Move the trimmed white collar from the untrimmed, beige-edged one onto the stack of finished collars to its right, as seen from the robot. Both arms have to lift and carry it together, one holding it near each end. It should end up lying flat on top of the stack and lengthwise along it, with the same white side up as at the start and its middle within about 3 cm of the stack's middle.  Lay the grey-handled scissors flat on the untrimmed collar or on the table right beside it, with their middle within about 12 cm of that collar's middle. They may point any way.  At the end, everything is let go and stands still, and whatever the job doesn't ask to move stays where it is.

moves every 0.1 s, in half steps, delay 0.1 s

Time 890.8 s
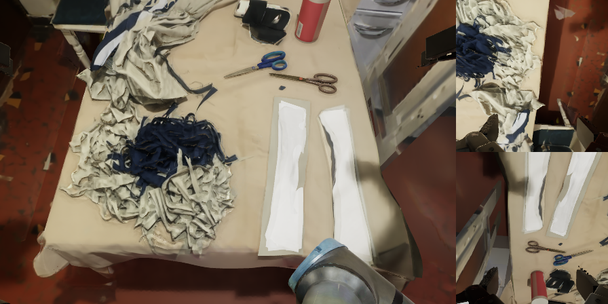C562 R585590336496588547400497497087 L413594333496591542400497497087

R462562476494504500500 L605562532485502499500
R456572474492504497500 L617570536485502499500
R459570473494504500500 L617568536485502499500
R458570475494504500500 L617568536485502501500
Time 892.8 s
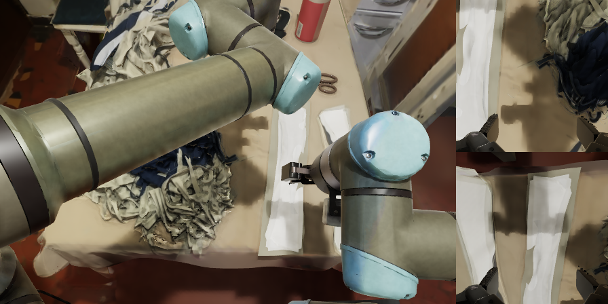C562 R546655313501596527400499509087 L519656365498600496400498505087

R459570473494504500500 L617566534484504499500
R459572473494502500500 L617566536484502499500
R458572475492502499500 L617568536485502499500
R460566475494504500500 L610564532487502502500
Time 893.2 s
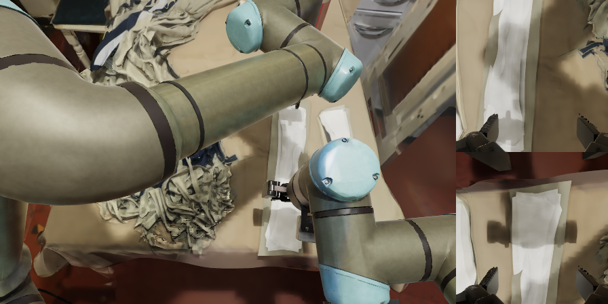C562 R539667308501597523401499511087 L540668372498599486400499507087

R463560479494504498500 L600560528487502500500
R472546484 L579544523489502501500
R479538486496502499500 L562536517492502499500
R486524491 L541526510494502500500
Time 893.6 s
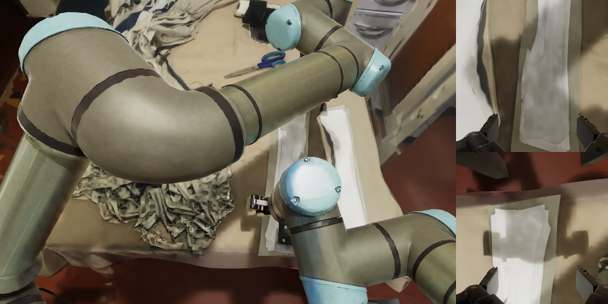C562 R533676305503598520401500513087 L554676376498598480400500508087

R490520492 L533520507
R495510496 L518512504
R498506499 L510504501
hold
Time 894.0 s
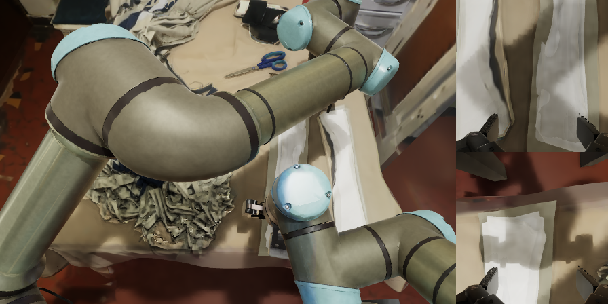C562 R531679304503598519401500513087 L559679378498597478400500509087

hold
hold
hold
R498502499500500500460 L499506497500500500460
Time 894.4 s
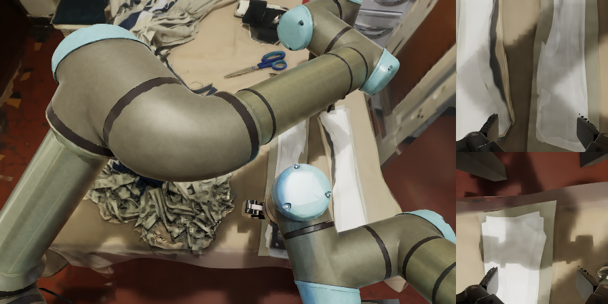C562 R532679304503598519401500513087 L559679378498597478400500509087

R496504501500500500460 L496508499500500500460
R492510499500500500460 L492516497500502500460
R492514499500502500460 L492516499500502500460
R492520497500502500464 L490522499500502500467
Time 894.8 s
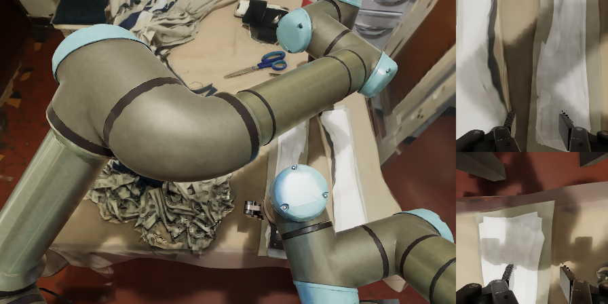C562 R531680304503598519401500513050 L558681377498597478400500509048

R496522499498500499472 L493522502500502500475
R499520497498500499484 L493520502500502500492
R500516500 L497518503
R501512498 L497512501
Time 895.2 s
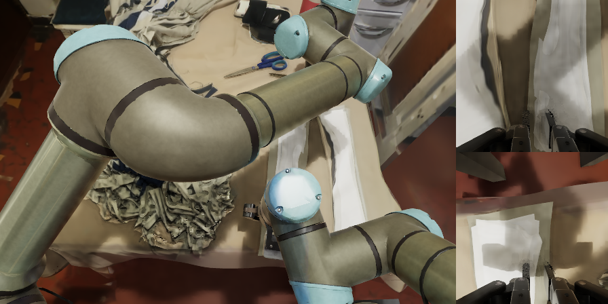C562 R530684304503598519401500514018 L558684377498597477401500510019

R500510500 L497510501
R501504498 L497506501
L497504501
L497502501
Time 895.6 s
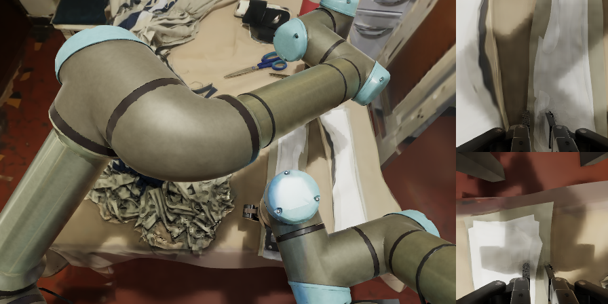C562 R530685304503598519401500514018 L558686377498597477401500510020

hold
hold
hold
hold
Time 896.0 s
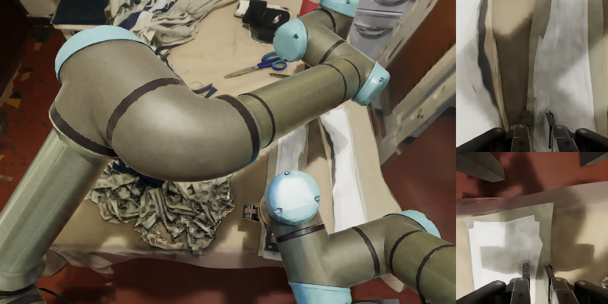C562 R530685304503598519401500514018 L557686377498597477401500510020

hold
hold
hold
hold
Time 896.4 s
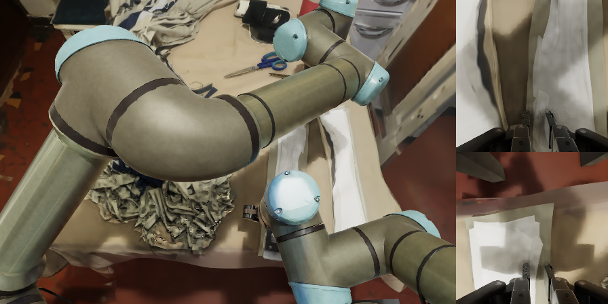C562 R530685304503598519401500514018 L557686377498597477401500510020

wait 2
R500502500500500500481 L500500500500500500481
R500502500500500500481 L500500500500500500481
R500502500500500500481 L500500500500500500482
R499500502500500500492 L500500500500500500492
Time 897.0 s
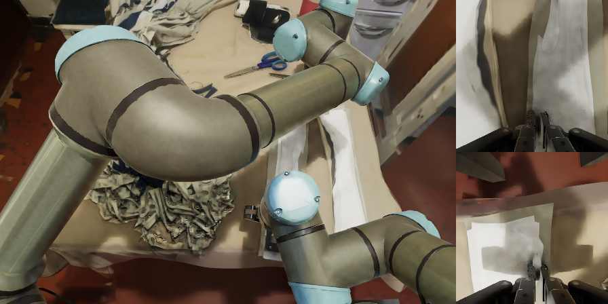C562 R530685303503598519401500514008 L557686377498597477401500510008

R500500500500500500492 L500500500500500500492
R500500500500500500492 L500500500500500500492
hold
hold
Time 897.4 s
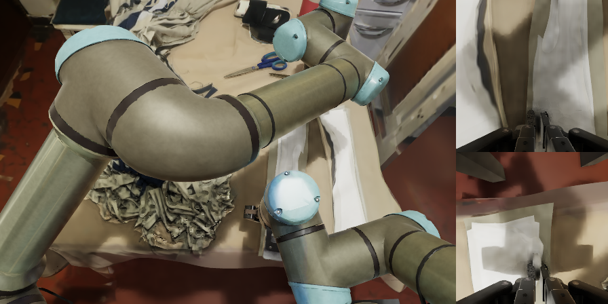C562 R530685303503598519401500514008 L557686377498597477401500510008

R502490501 L502490501
R504478499 L504480499
R509460499 L508460501
R511450498499498502492 L511446499
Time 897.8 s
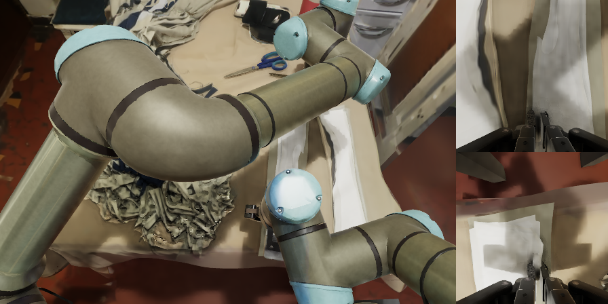C562 R531682303503598519401501514008 L557684377497597477401500510008

R537442492497496501492 L534436495500496500492
R562440487493494502492 L552436491500492500492
R591458481491492501492 L575456486500490500492
R602478480491490501492 L579484485500490500492
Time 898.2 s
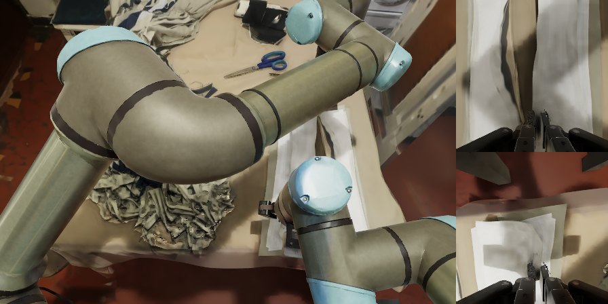C562 R538673302502599516401500511008 L563674376498597477400500507008

R610498477491490501492 L587502481500492500492
R610502477491490501492 L587504481500490500492
R598518479491492501492 L578520483500492500492
R587530481491492501492 L570534486500492500492
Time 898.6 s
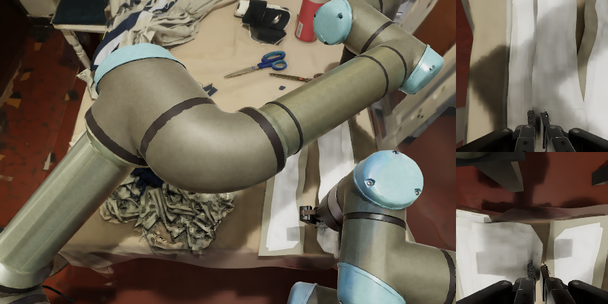C562 R560672297501600510400500504008 L580673373500597477400500501008

R553542489494496500492 L544546490
R530542493 L526546492
R509538499 L510538495
R507530498 L508534496
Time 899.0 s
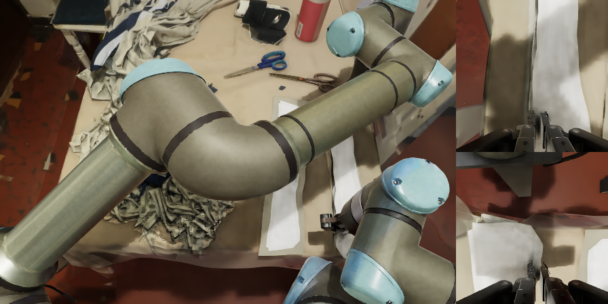C562 R567678296500600507400500503008 L586679372500597478400500499008

R503520499 L505524498
R503516499 L503520497
R503508499 L503512497
R500504500 L501508496
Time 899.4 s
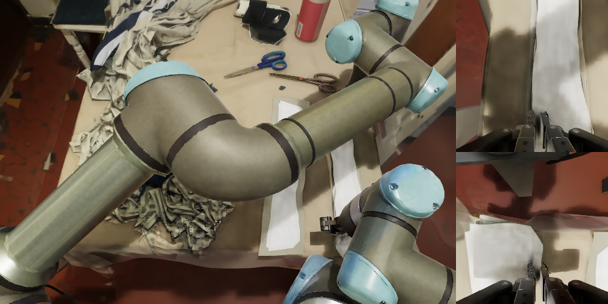C562 R568682296501600507400500503008 L586683372500597478400500499008

L501504496
L503504497
L503500497
hold
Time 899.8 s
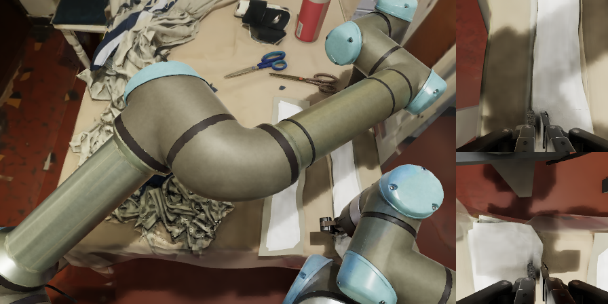C562 R568682296500600507400500503008 L586684372500597477400500499008

hold
hold
hold
hold
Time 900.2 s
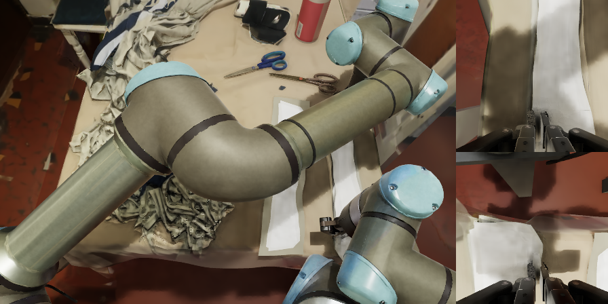C562 R568682296500600507400500503008 L587684372500597477400500499008

hold
hold
hold
R500500500500498500514 L500500500500498500514
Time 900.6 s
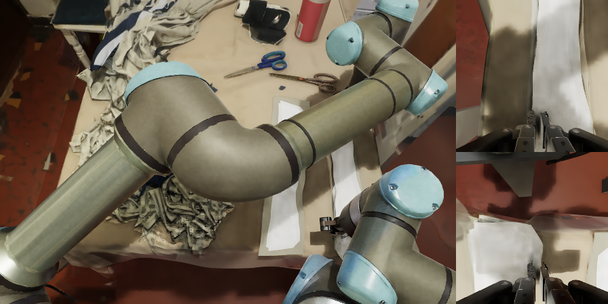C562 R568682296500600507400500503008 L587684372500597477400500499008

R500498500500498500511 L500500500500498500511
R500498500500498500511 L500498500500498500511
L501496503
hold
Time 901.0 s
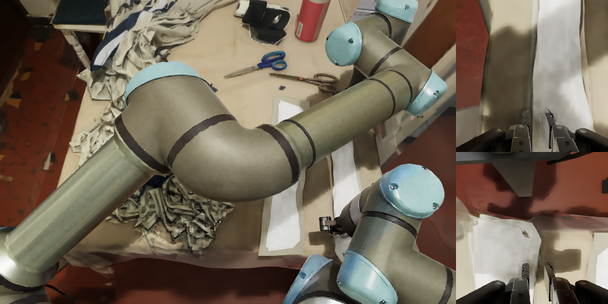C562 R568682296500600507400500502019 L586684372500597477400499498019

hold
hold
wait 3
R501496498 L498488499
R501494498 L498472499
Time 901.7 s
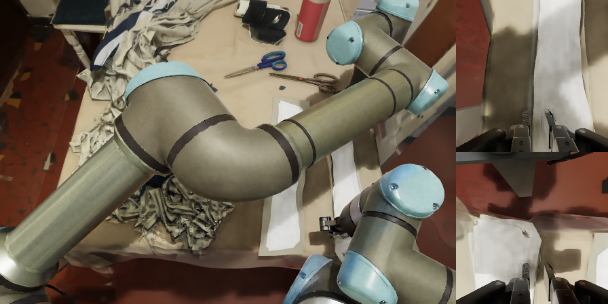C562 R568682296500600507400500502019 L587683372500597477400500498019

R502486501 L496446505500496500500
R499482502 L498424512503492499500
R499472502 L483438536504468501514
R500466500 L472460556506446502514
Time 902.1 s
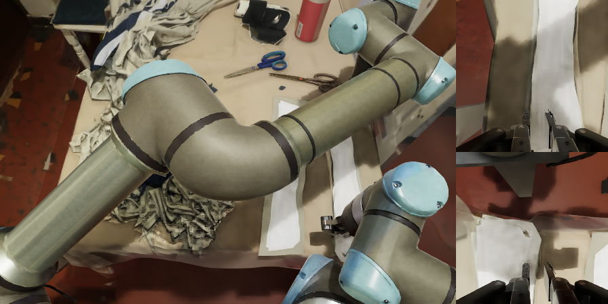C562 R568680296500600507400500502019 L586675373500597477400499494020

R504462501 L462484574505432504513
R506462502 L462492572505432504500
R507464505497500501500 L464500572505432504500
R509462505 L462506572505432504500
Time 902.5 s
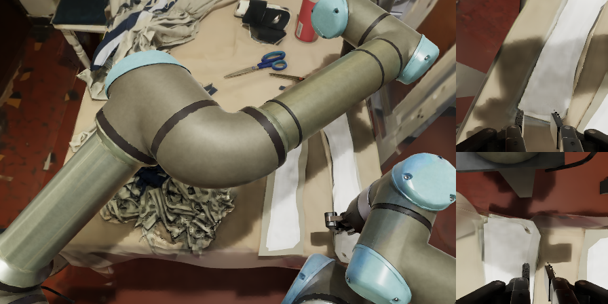C562 R568673296500600507400500502019 L580672385506598482410497456033

R513464506496500501500 L462502572507432505500
R517466506 L462500574507432505500
R519468507494500500500 L462502572507432505500
R521470507 L462502574506432502500
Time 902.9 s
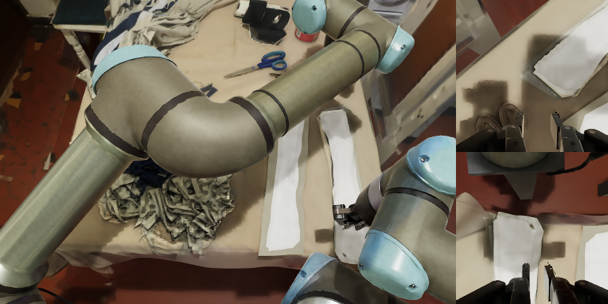C562 R571666297500600505400500502019 L572674399510599490442498419033

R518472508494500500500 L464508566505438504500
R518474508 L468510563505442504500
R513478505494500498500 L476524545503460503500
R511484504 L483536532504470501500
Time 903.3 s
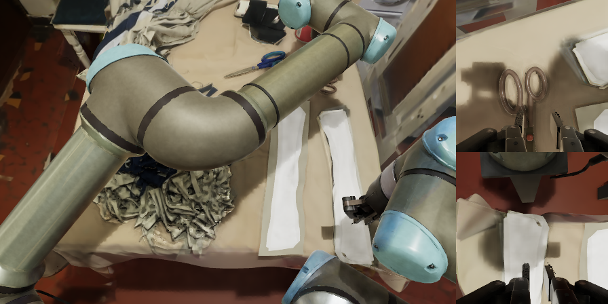C562 R574662298500600502400500502019 L567675409510599496471499404033

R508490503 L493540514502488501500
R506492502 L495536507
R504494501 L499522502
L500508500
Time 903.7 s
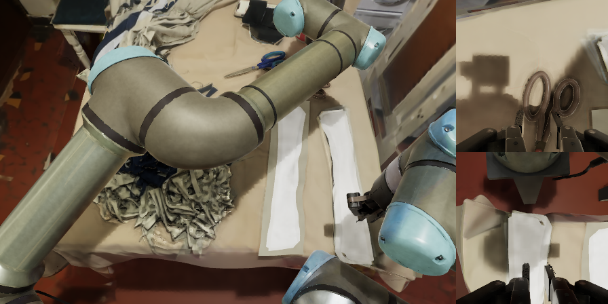C562 R575660299500600501400500502019 L565682412510599498480500402033

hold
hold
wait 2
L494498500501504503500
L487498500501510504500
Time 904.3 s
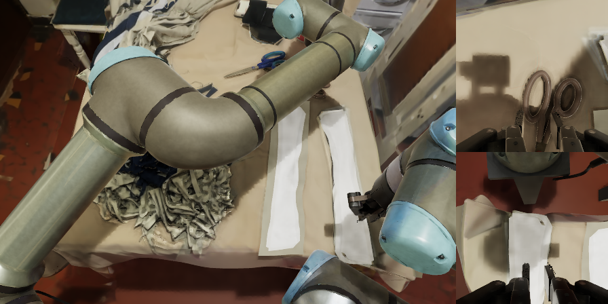C562 R575660299500600501400500502019 L565682412510599498480500402033

L477498498503516510500
L473496499503522510500
L468502500504522512500
L471508498504522512500
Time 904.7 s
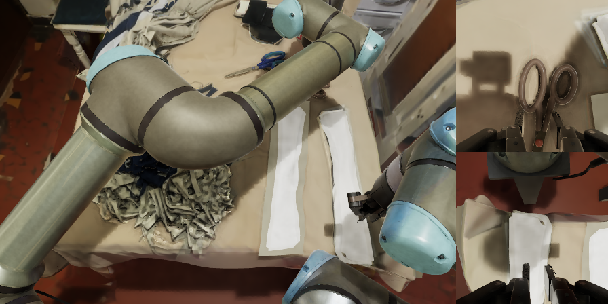C562 R575660299500600501400500502019 L561683412504600498470500405033

L479516499504514508500
L491520497501508503500
L500518500
L500514500
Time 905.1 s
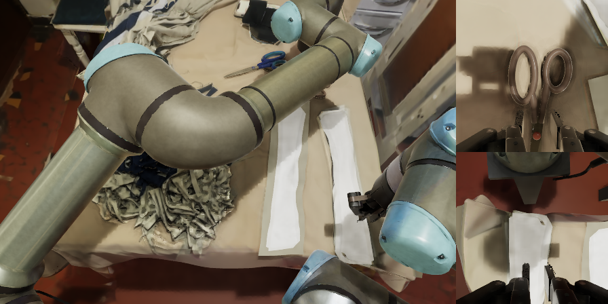C562 R575660299501600501400500502019 L558686411500600500462500407033

L499514502
L500512500
L500508500
hold
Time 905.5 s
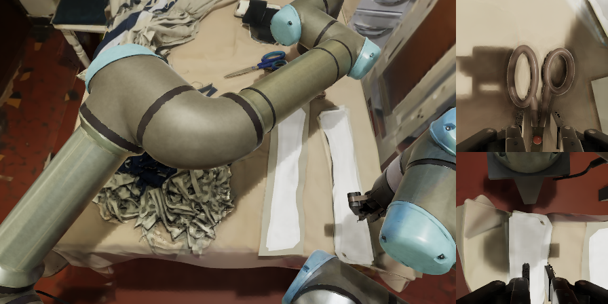C562 R575660299501600501400500502019 L558688412500600500462500407033

hold
hold
L498502499500500500467
L498502499500500500467
L500502500500500500470
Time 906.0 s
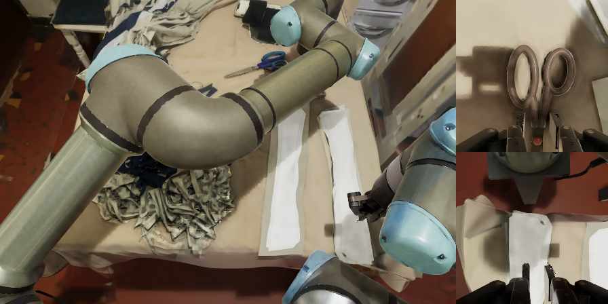C562 R575660299501600501400501502019 L558688411500600500462500407025

L500498500500500500482
L500498500500500500482
L500498500500500500482
hold
L499484502
L499472502
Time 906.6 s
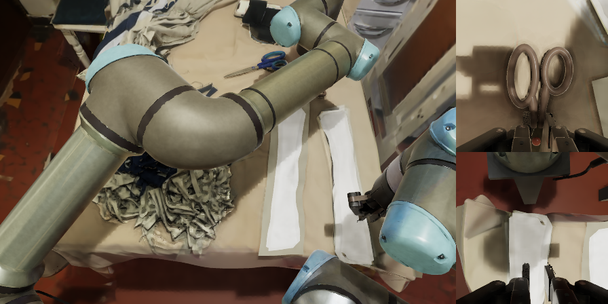C562 R575660299501600501400501502019 L557689411500600500462500407018

L499450497500502500490
L500434494500504500490
L492438461500526500490
L486450432503546499490
